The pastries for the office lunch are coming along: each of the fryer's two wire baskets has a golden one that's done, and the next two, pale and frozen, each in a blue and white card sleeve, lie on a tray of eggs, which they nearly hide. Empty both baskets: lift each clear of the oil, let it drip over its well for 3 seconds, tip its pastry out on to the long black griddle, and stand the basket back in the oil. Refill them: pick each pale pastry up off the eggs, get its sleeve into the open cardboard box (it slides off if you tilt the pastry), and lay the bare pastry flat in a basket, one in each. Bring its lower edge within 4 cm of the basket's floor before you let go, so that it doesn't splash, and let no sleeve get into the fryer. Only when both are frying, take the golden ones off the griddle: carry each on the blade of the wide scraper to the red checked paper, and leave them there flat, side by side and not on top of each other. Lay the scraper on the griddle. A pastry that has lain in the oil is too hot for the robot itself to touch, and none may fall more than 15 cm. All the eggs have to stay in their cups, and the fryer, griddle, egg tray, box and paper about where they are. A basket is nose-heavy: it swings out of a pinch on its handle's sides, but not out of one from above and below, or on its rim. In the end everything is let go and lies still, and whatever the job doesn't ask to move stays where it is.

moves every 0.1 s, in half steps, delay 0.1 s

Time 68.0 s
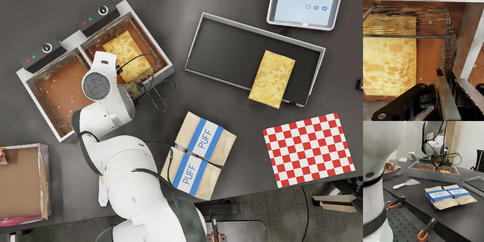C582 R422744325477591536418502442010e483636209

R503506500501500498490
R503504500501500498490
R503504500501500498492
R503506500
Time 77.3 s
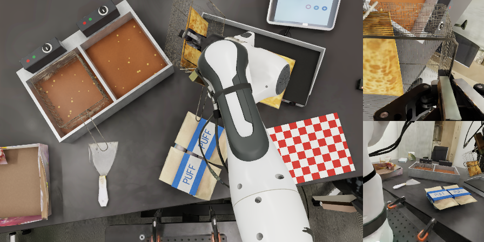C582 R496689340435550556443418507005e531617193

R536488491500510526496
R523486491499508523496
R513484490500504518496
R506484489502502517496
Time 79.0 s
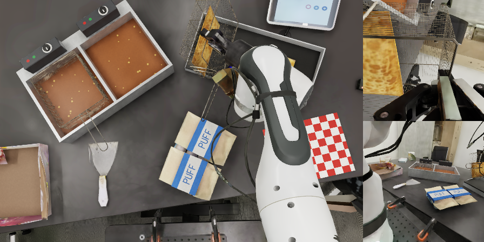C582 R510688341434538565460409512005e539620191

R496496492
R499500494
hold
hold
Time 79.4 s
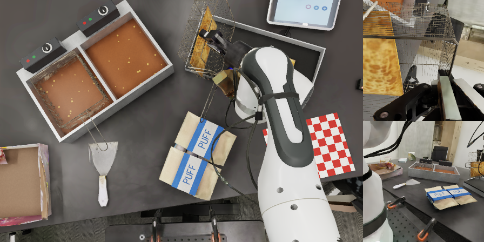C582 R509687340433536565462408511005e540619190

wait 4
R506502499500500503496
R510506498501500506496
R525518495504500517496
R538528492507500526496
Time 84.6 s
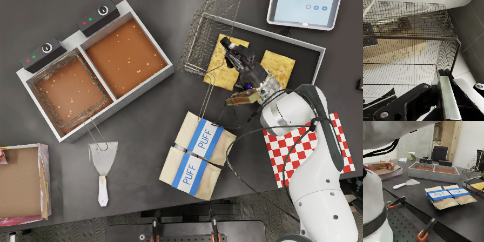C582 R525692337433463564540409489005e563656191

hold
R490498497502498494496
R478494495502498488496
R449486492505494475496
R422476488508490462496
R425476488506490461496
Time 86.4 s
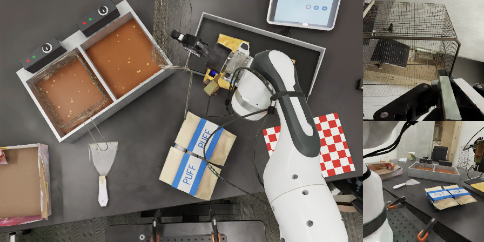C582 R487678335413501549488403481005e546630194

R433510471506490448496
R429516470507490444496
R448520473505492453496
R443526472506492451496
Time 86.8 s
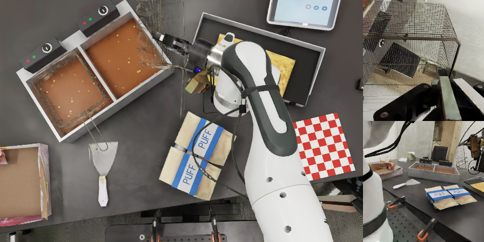C582 R474677334412517544470408476005e538623194

R440532472506490448496
R459534474506492455496
R451536475505492453496
R445538476506492448496
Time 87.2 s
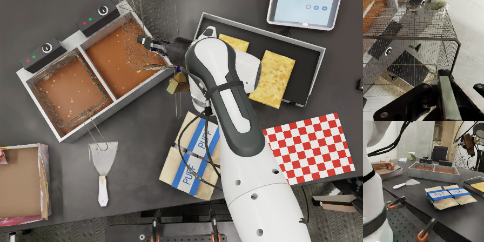C582 R463679332414532541455416471005e530619195

R461534478506494455496
R451534478506492451496
R448536478509490448496
R465532479507492454496
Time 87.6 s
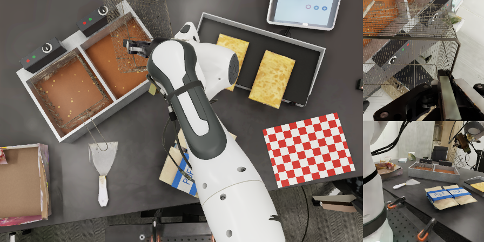C582 R453683331420546537442426466005e522616196

R458532481508492452496
R453532482509492451496
R470526486509494458496
R462530487510492454496
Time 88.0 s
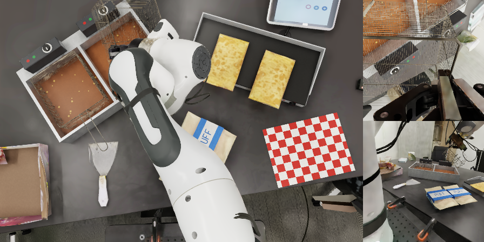C582 R442688329429561534430440461005e513615196

R459534490512490448496
R458546491514488442496
R453550495515486440496
R456554497515486440496
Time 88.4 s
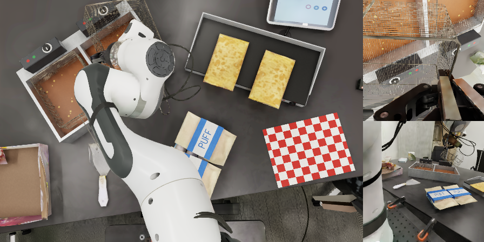C582 R433694326442575533421459455005e503614197

R465560502515486440496
R471564507516486443496
R474572513516484443496
R483578517513486456496
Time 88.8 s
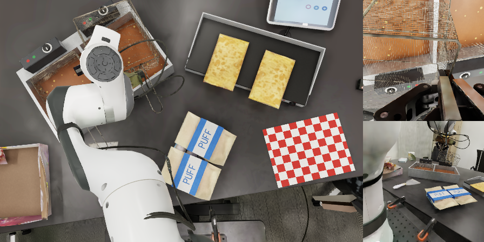C582 R424702323463587533416485448005e491615197

R494578521508490468496
R505572522505492478496
R515562525505494484496
R517548524506494487496
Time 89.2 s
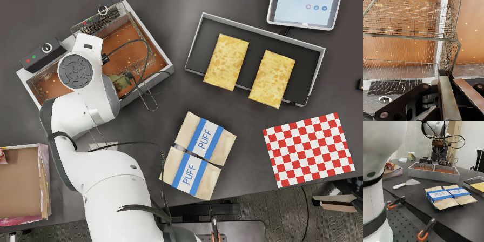C582 R420712323474590534417498444005e484620199

R515538523506496489496
R512530520506496492496
R510528519508496494496
R510528519507496495496
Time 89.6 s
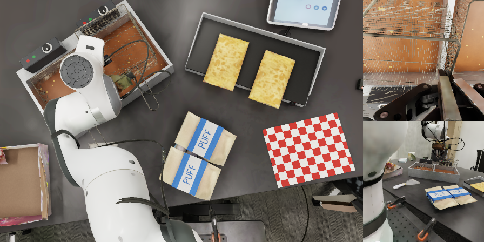C582 R420717324476591534417500444005e483622200

R512528517507496495496
R512530517505496494496
R512524517505496494496
R513518516505496494496
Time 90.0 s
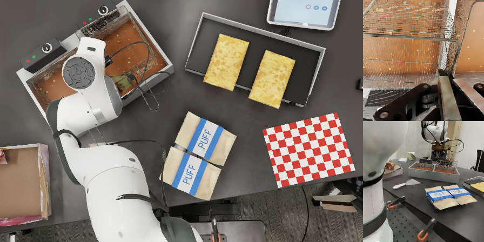C582 R420720324476591534417499444005e482624201

R513514516508496494496
R511510514508496494496
R511510514507496495496
R513510513505496494496
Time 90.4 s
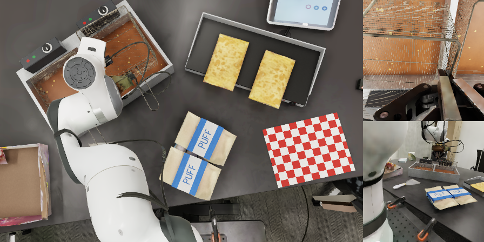C582 R420721325477591534417500444005e482625202

R512510510504496495496
R508508509
R503504505
hold
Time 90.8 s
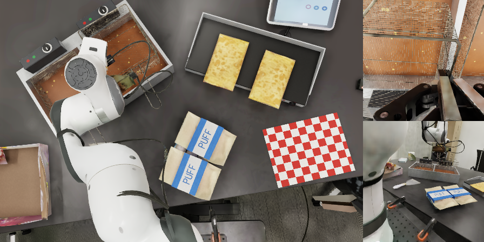C582 R422722326478591536418503443005e482625202

hold
hold
hold
hold
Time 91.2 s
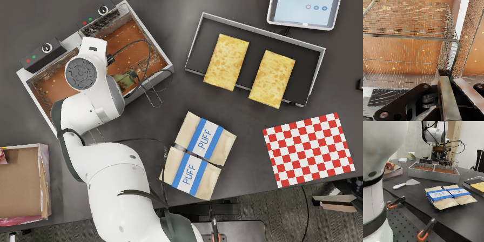C582 R422722327478591536418503442005e482626202

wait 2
R500508497
R500516497
R500538497500498500496
R500558497
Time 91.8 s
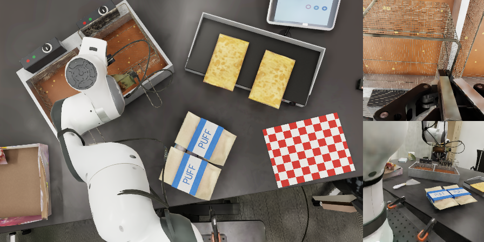C582 R422723326478591536419503442005e482626203

R500574497500496500496
R503580497
R503568497
R503554500502498501496
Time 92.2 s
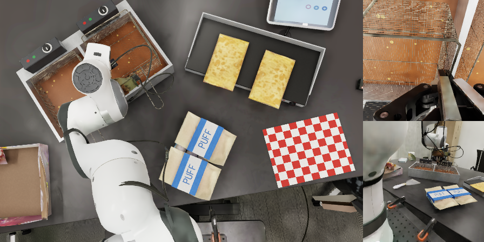C582 R422733326478591535420503441005e481630205

R504540501
R506532502
R506526502
R506522502
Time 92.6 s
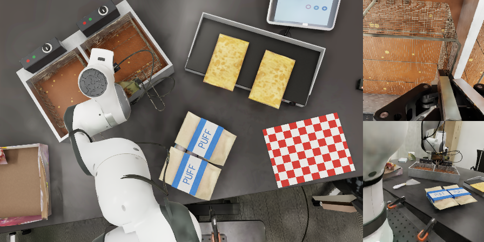C582 R421740325477591535420503440005e481634207

R506516502
R505516504
R505516504
R505518504
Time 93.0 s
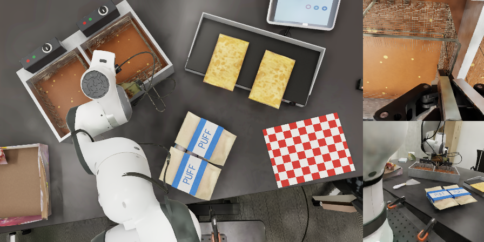C582 R422743325477591535420503440005e480635207

R505516504
R506514502
R506514502
R506512499
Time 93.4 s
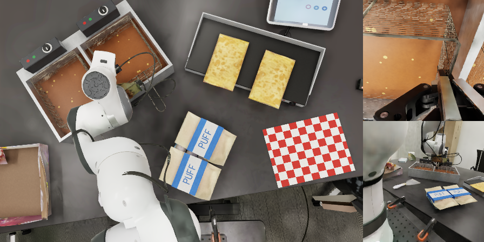C582 R421744325477591536420503440005e480636208

R506512499
R506510499
R506510499
R506508499
R503506500
R503504500
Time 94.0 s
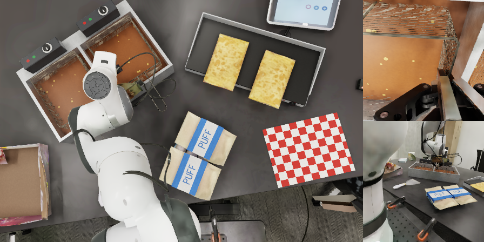C582 R422744325477591536420503440005e480636208

R503504500
R503504500500500500520
R503504500500500500520
R501504498500500500520
R498502499499500502516
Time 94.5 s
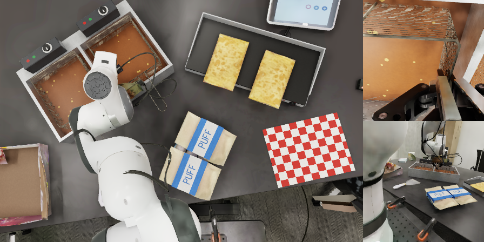C582 R423745326477591536420504440012e481636208

R494496498499500502508
R491492498
R491492498
R495496496
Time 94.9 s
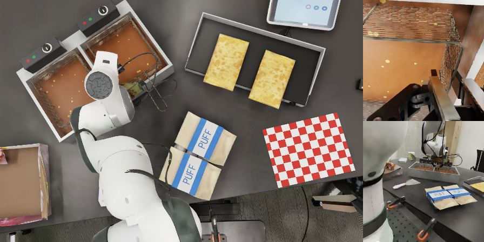C582 R423745326477591536420504440025e481637208

R498498496
R501500496
R503500497
R503500497
R505490491
R507480488
R515450476
R522422464
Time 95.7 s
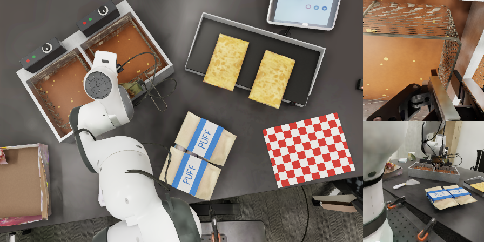C582 R422744326477590536420503440025e481636208

R543406445495502503500
R561400426491502508500
R581418417486504514526
R593436411482504519526
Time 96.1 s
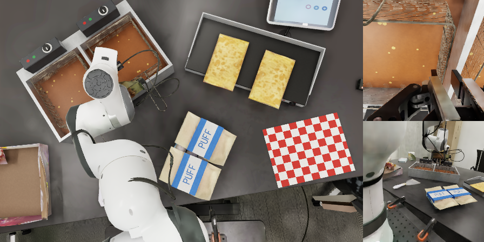C582 R425733324474589536419500441026e486628205

R598454409481504520524
R596464411479504522515
R593470411479506522506
R591470414479506522500
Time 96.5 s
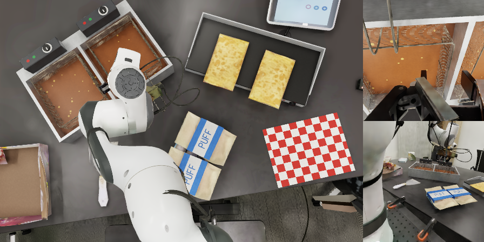C582 R438725317464588530419486444051e499618200

R571476426485504516500
R570476428485504516500
R570474428485504519500
R576472426482506522500
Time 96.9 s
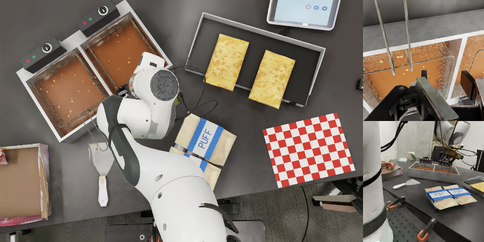C582 R449722311456586525419474447050e508613196

R568476436487504515500
R573478436486506517500
R573478433485506519500
R578478427484506520500
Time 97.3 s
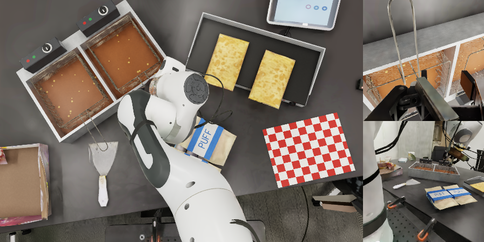C582 R460719304446582519422460452050e517609191

R566480438486506514500
R571484439487506515500
R570486436485506519500
R575486430484508520500
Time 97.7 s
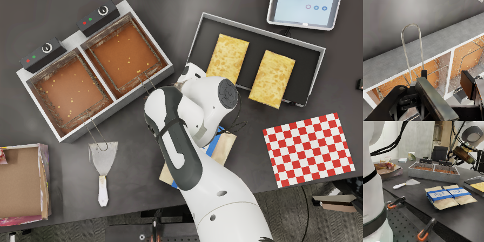C582 R470716298438577515426449457050e522607186

R563488443487506515500
R565492442487506515500
R565494440485506519500
R573494433482508522500
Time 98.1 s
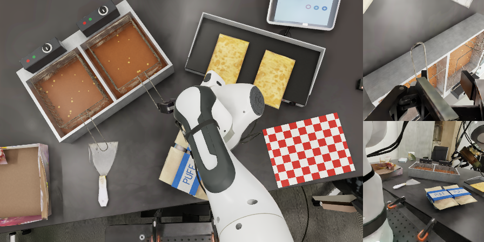C582 R480715292430571512431438463050e527606182

R561496444487508515500
R568500445487508515500
R568504442486508517500
R575506437484508520500
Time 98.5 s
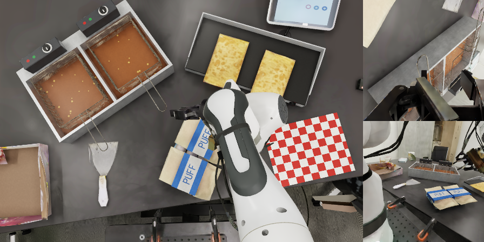C582 R490715285424564509437429469050e532606180

R560506449486508517500
R562512450488508518500
R562516450486508520500
R567522446484508523500
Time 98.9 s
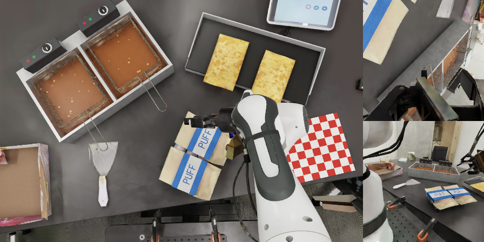C582 R501715278419558507442422475050e536607177

R555520458486508520500
R561522460487508523500
R564522462487508523500
R573522459485508524500
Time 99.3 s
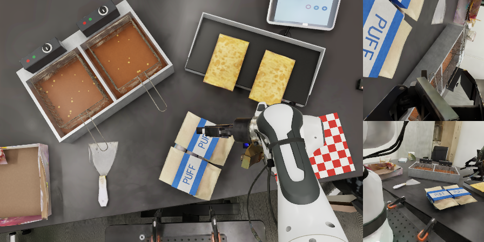C582 R510718271414550506449416482050e542609176

R562520468486506520500
R566522464486506520500
R569526460485504521500
R576530454484504523500
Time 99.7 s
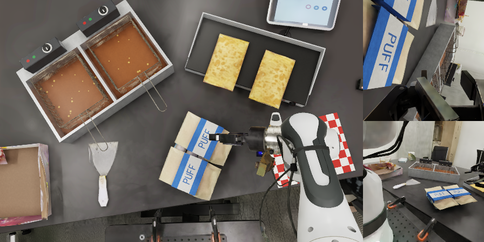C582 R519720265409541508458410489050e549614176

R566526464485502519500
R570528462484504520500
R571530460484504520500
R578532455479504522500
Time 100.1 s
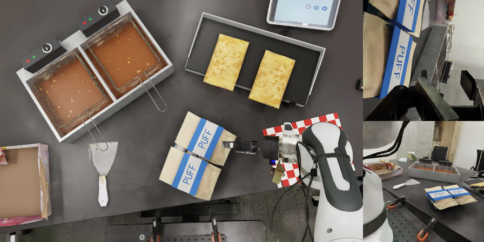C582 R529723259406532508468406494050e555620175

R562528465483504517500
R561538467482504519500
R559550466479502519500
R546544473482500516500
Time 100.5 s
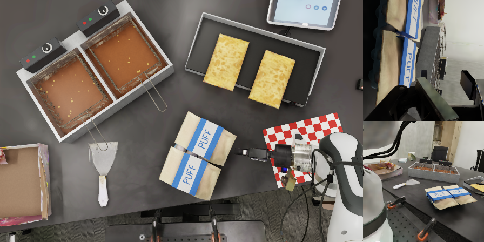C582 R539727254403523509477403500050e562627174

R534560481484500513500
R523568488487500510500
R512560492486500507500
R504558495489498504500
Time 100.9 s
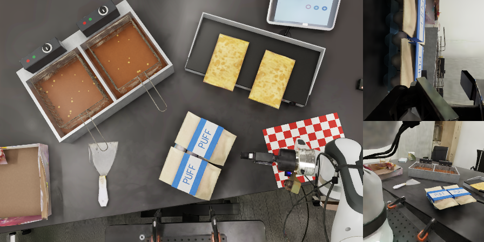C582 R543734251402517510483402504050e567635175

R500552497490498502500
R498548499490496500500
R497544500491496498500
R497542500493496496500
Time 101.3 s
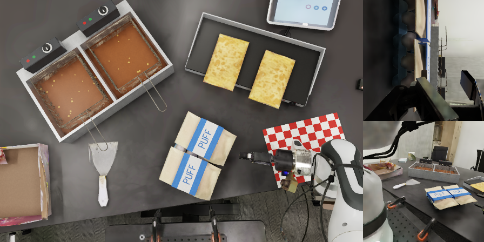C582 R543740251402515510486401505050e569641176

R497538500491496495500
R498538499491496495500
R498540499492498494500
R498540499492498494500
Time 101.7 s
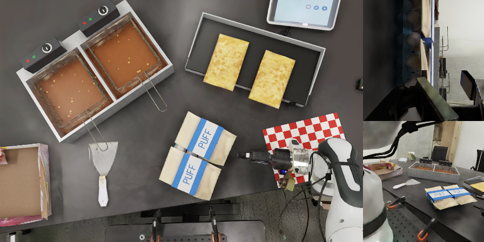C582 R542743252401514510487401505050e570644177

R498538499492498494500
R500534497492498494500
R503530497492498494500
R503526497492498494500
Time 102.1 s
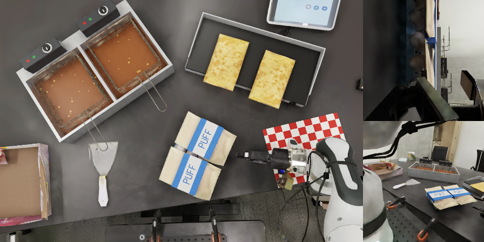C582 R541745252401514510487401506050e570645178

R503524497492498494500
R503524497492498494500
R501524496492498494500
R500520497494498495500
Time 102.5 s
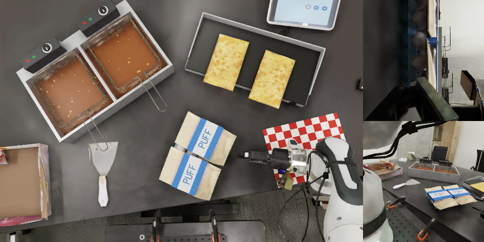C582 R542746252402514510486401506050e570645178

R498514499495498496500
R500506500
hold
hold
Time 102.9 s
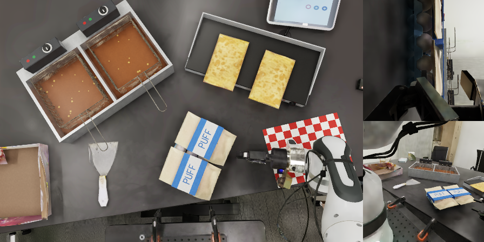C582 R541748251402517508484402508050e569646179

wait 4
R488500505
R477504509
R459506518
R450508523
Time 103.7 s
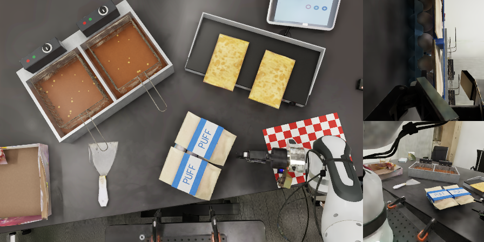C582 R541748252402517508484402509050e569646180

R446508525
R455504520
R462498518
R469496516500506503500
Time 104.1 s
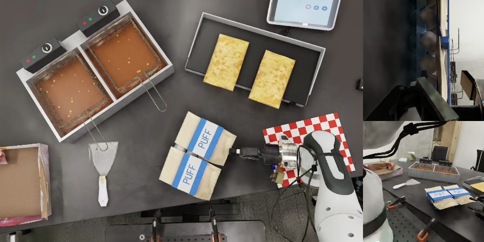C582 R535750254402518506483402508050e567647182

R472494516500506503500
R472494516500506503500
R473492514500506503500
R472492516500506503500
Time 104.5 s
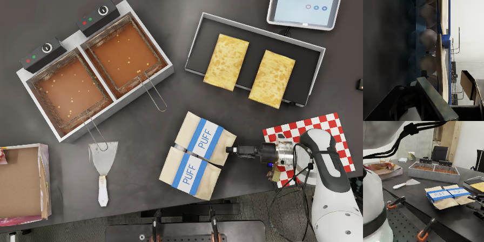C582 R533751256402518506483402508050e567647183

R470492514500506503500
R476492511500506503500
R480492509
R486492507500506503460
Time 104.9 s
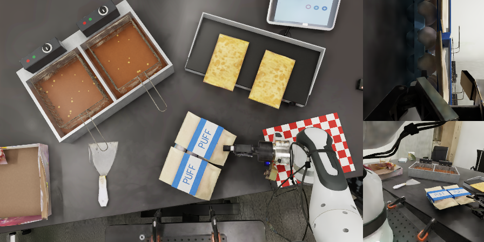C582 R530751257402517506483402508050e566646184

R489492507500506503460
R492492504499504502460
R494492501500502500462
R496492499500500500471
